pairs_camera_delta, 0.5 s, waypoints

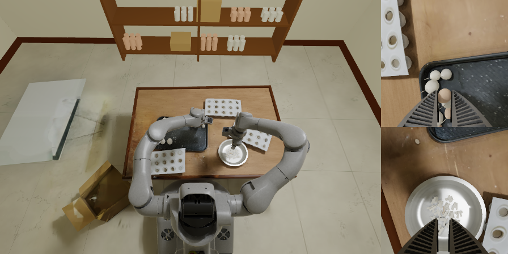R 289 134 1381, 2 51 86, 25 -83 49, 18. L 69 -24 1529, 8 16 98, -17 97 -14, 22. Camera 1382, -1 -51 -86

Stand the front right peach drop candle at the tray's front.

R: position x=+0 y=+0 z=+0 grip=+2 | L: position x=-18 y=+92 z=-50 rotation rx=+0.3 ry=+3.0 rz=+5.1 grip=-7
